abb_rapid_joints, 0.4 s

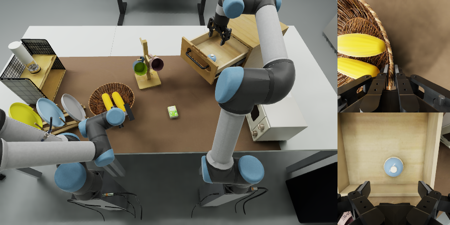R joints -185 -66 58 -81 -90 51, 668 -315 368, -1 0 -100, -83 -56 1, 83. L joints -245 -105 150 -136 -58 0, 352 252 93, 49 21 -85, -77 -34 -53, 9. Camera -193 -9 1022, 52 -3 -85, -4 -100 1
T_ROB_R: MoveAbsJ [-185.3,-66.3,57.8,-81.2,-89.9,50.9], vmax, fine, tool0;
T_ROB_R: g_MoveTo 82.7;
T_ROB_L: MoveAbsJ [-245.5,-104.6,150.4,-136.1,-57.9,0.5], vmax, fine, tool0;
T_ROB_L: g_MoveTo 8.7;

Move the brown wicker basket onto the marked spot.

T_ROB_R: g_MoveTo 83.2;
T_ROB_L: MoveAbsJ [-247.9,-106.2,151.6,-134.5,-57.3,-2.0], vmax, fine, tool0;
T_ROB_L: g_MoveTo 0.2;
